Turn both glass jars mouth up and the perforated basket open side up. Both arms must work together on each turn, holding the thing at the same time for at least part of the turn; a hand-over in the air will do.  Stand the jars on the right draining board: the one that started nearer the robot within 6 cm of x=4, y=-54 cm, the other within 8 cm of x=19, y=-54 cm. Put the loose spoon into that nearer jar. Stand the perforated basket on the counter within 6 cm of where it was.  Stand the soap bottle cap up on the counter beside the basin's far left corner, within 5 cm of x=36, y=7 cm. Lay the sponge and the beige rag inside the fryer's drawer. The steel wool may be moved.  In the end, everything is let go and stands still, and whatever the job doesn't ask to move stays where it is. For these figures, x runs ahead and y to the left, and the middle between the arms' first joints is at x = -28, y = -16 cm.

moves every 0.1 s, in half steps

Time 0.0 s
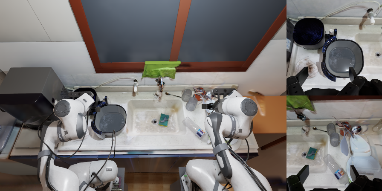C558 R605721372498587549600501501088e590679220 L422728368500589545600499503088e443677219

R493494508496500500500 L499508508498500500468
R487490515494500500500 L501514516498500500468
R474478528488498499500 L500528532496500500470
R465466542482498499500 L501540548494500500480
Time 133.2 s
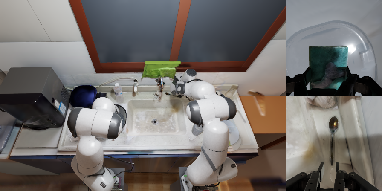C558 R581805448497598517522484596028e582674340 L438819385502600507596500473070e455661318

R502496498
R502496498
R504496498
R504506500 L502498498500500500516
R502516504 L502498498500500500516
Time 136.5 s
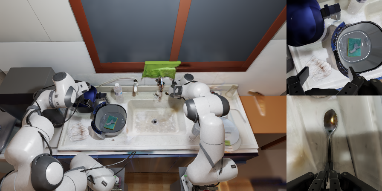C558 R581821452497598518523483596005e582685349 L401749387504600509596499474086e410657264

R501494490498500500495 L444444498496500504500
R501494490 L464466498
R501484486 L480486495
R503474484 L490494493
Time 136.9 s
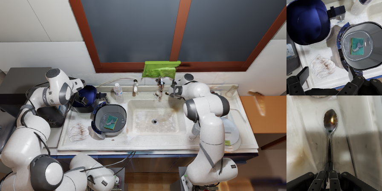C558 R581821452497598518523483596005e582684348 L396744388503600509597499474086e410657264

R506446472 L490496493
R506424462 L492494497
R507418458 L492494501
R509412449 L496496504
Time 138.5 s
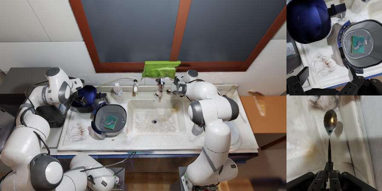C558 R581803446495598518523483596005e584672338 L395743387502600507596500473086e410657264

R508478464
R508478466
R508478466
R506478470
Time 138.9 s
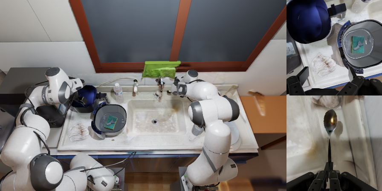C558 R582802444497598517522484596005e584671336 L395743387502600507596500474086e410657264

R503482478
R501488488
R500496496
hold
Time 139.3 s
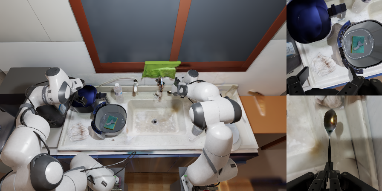C558 R582800441497599517522484596005e584668333 L395743387502600507596500474086e410657264

R500506506
R500506506
R499506508
R499506508
R499506508
R499506508
R499506508
R499504508
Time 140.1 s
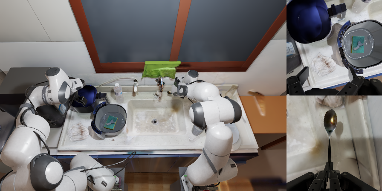C558 R582800441497599516523485596005e584668334 L395743387502600507596500474086e410657264

R499502508
R499500508
R500500506
hold
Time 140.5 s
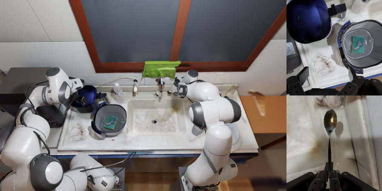C558 R582800442497599517522484596005e584669334 L395743387502600507596500474086e410657264

hold
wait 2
R501476492498498496495
R501454484497498492495
R500412468493496484495
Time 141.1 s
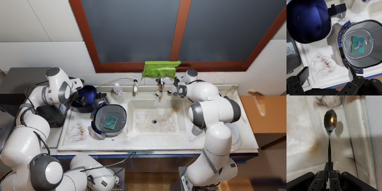C558 R583799442500599516521484596005e583668333 L395743387502600507596500474086e410657264

R499372448487496477495
R498356434486496475495
R499354424486496475495
R503378418487496477495
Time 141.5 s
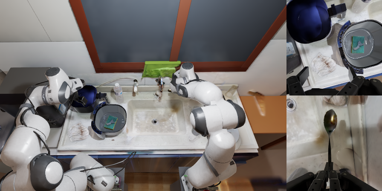C558 R582780437514598511516487598005e582662323 L395743387502600507596500474086e410657264

R508404414487496477495
R510432408487496479495
R512450405487496479495
R510458404487496481495
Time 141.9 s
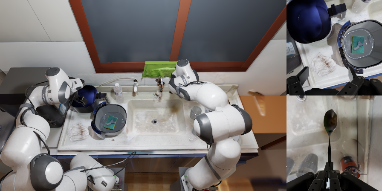C558 R583769428526596506512491599005e583657315 L395743387502600507596500474086e410657264

R510458404487496481495
R508456404489496481495
R508454404489496481495
R508454402489496481495
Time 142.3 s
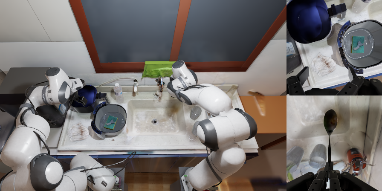C558 R585764418536593501509495599005e584655308 L395743387502600507596500474086e410657264

R510456402489496479495
R514460403489496477495
R518464405492498475495
R526472406492498471495
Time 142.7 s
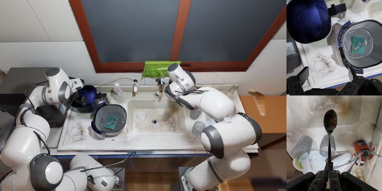C558 R587758407548588498508499600005e586653302 L395743387502600507596500474086e410657264

R532476408492500469495
R538482408492502465495
R544486411492502463495
R548490411495502462495
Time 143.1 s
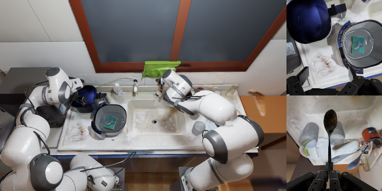C558 R593756397563577494508501600005e586652299 L395743387502600507596500474086e410657264

R550492411495502462495
R550492411495504462495
R550490413495504460495
R552488413495504460495
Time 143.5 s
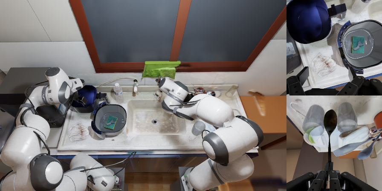C558 R600755387578562491511501599005e586652298 L395743387502600507596500474086e410657264

R552488415495502460495
R552488415495502460495
R552490417495504460495
R551492419495504460495
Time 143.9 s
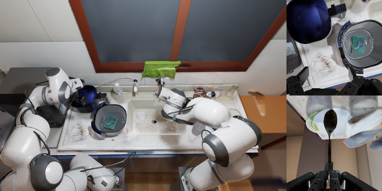C558 R607754377589545488513501599005e585652298 L395743387502600507596500474086e410657264

R551494421495504460495
R545508433494502464495
R536520442494502468495
R525540458495502478495
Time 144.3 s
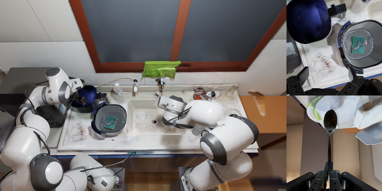C558 R614756369594530486515500599005e583652300 L395743387502600507596500474086e410657264

R516554469495500484495
R509566481497500490495
R503576486496500494495
R499582492
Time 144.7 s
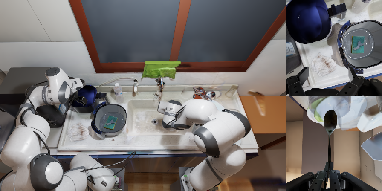C558 R615763367596525485515500599005e579654306 L395743387502600507596500474086e410657264

R494584494
R492584495
R490578497
R492560495
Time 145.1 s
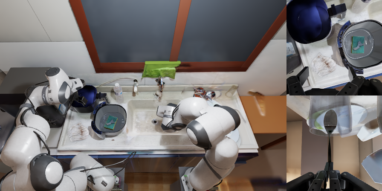C558 R614775367596524486514500599005e574659315 L395743387502600507596500474086e410657264

R494554496
R494546496
R494542494
R495538492
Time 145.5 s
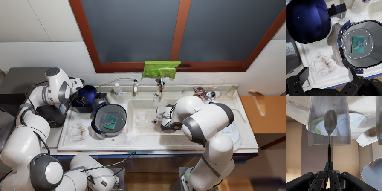C558 R613781367596523486514500599005e571662320 L395743387502600507596500474086e410657264

R497530492
R497526490
R499524490
R499526488
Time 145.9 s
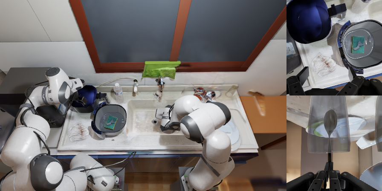C558 R613784368596523487514500599005e569664322 L395743387502600507596500474086e410657264

R499528488
R499524488
R499518488500504504531
R499512488500504504531
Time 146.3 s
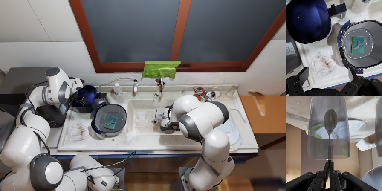C558 R613787368596523487514500599012e568665324 L395743387502600507596500474086e410657264

R499510488500504504529
R499508488498504504519
R499508488498504504509
R501506488
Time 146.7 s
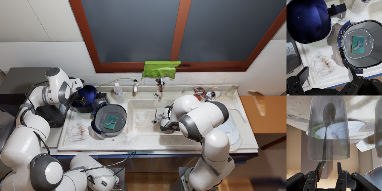C558 R612787368596523487514500599036e568665324 L395743387502600507596500474086e410657264

R501506488
R501504490
R501502492
R500500494
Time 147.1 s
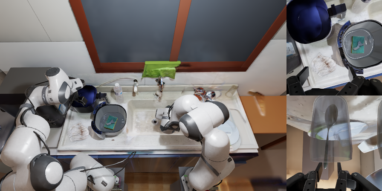C558 R612788366596525485516500599036e569665324 L395743387502600507596500474086e410657264

hold
hold
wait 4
R492492503
R482488505
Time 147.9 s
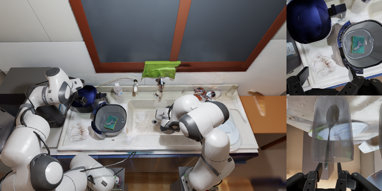C558 R612788366596525485515501599036e569665324 L395743387502600507596500474086e410657264

R463476508
R447464513
R438458522500492502500
R438456528500486504500
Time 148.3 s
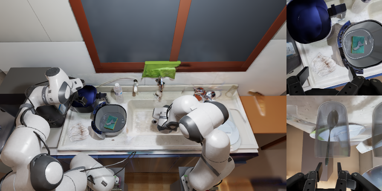C558 R606787368595527487513502599036e568664322 L395743387502600507596500474086e410657264

R445462536497476510500
R455468543497468514500
R462478554497460518540
R470486558499452522540
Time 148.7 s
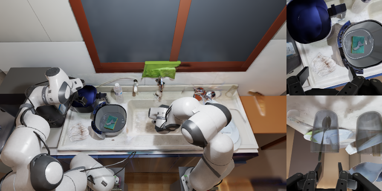C558 R598784373594534497502504600039e569662318 L395743387502600507596500474086e410657264

R472490556498450524540
R472490552496448526539
R472490552496450526529
R472490552496450526519
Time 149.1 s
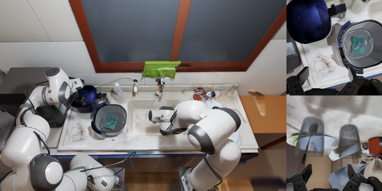C558 R592785383585548521474504596083e574657310 L395743387502600507596500474086e410657264

R472494552497454522509
R471498550497458518500
R467504550499464514500
R463508550499466510500
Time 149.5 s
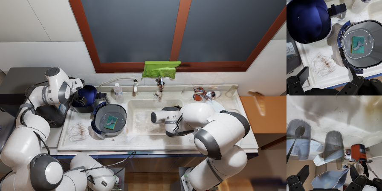C558 R586786390574556536455501589088e579654304 L395743387502600507596500474086e410657264

R457514551500472506500
R455518551500476502500
R450524553500478498500
R444530558502480496500
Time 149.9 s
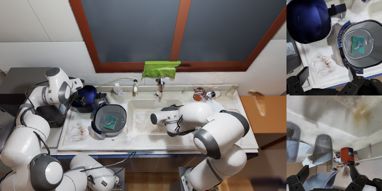C558 R581787395569558544446500584088e578654305 L395743387502600507596500474086e410657264

R438536562502480496500
R434540564502482494500
R434540564504482494500
R432540566506482494500
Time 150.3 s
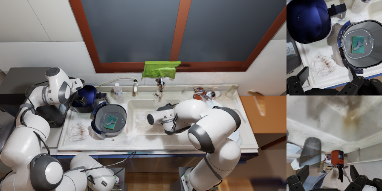C558 R573791402565557550438502578088e573658312 L395743387502600507596500474086e410657264

R432540566506484496500
R432540564506484496500
R432540564506484496500
R432540564508484497500
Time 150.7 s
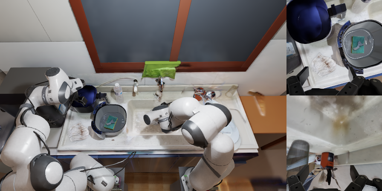C558 R565795408562555555433502574088e569661318 L395743387502600507596500474086e410657264

R432542564508482497500
R432542564508482497500
R430542562508480497500
R428542559506480498500
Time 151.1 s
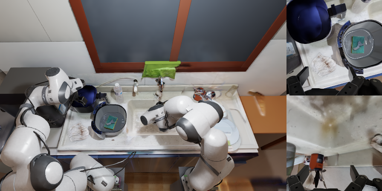C558 R556800416558553562426502567088e564667324 L395743387502600507596500474086e410657264

R426542557506478498500
R426542555508476499500
R424542553508474499500
R425544549508472499500
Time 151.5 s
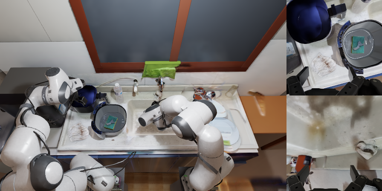C558 R547805422551552569419502558088e560671328 L395743387502600507596500474086e410657264

R423544547508472499500
R423544547508470501500
R427542545508472501500
R433538542506474500500
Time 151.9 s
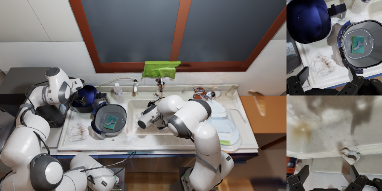C558 R538810427541550576411502546088e557676331 L395743387502600507596500474086e410657264

R441534536506478500500
R456524529506484500500
R462522526506486500500
R464520524506488500500
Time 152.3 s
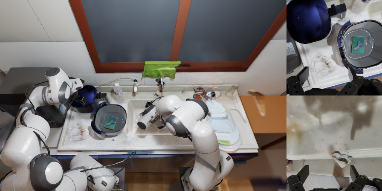C558 R533812429536549579408502540088e555679333 L395743387502600507596500474086e410657264

R464518524506488502500
R466518522506488502500
R466518522504488502500
R469518520504488500500
